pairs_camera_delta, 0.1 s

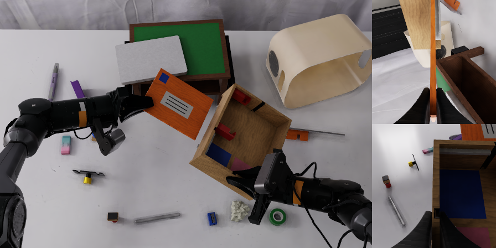R 101 112 850, -85 -12 51, 40 -78 49, 6. L -85 -42 872, 89 -15 43, -36 34 87, 5. Camera 972, 0 -45 -89

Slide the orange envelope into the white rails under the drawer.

R: position x=+0 y=+0 z=+0 grip=-6 | L: position x=+1 y=+6 z=+7 rotation rx=-0.9 ry=-0.3 rz=+1.0 grip=-5
